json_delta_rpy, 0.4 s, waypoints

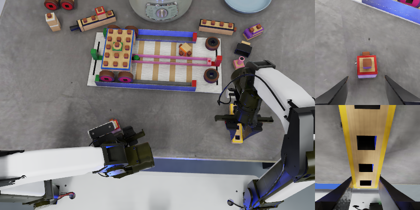R 186 -265 33, -47 2 -88, -2 -100 -1, 31. L 181 114 58, 63 25 -74, 41 -91 4, 43. Camera -2 -28 795, 35 2 -94, 3 -100 -1

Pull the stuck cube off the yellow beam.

{"right": {"position": {"x": -3.9, "y": -2.1, "z": -4.0}, "rotation": {"roll": -0.6, "pitch": 1.2, "yaw": 0.7}, "grip": 0.00}, "left": {"position": {"x": 0.3, "y": -0.4, "z": 0.2}, "rotation": {"roll": 0.2, "pitch": -0.1, "yaw": 0.1}}}
